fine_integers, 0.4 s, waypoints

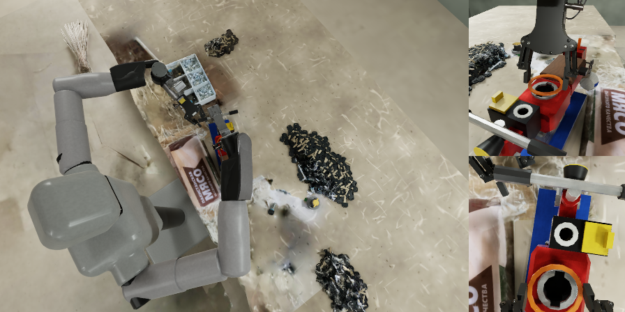R 470 52 141, 6 34 -94, 98 -20 0, 61. L 445 195 107, 17 -90 -41, -98 -18 0, 25. Camera 336 -203 1046, 15 20 -97, 83 -56 1
47030,5178,14135,-22386,-18254,-3946,6117,44543,19476,10697,16748,-13977,10826,2517

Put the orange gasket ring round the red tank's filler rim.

47272,5002,13238,-22476,-18273,-3836,5458,44543,19477,10697,16748,-13967,10837,2602
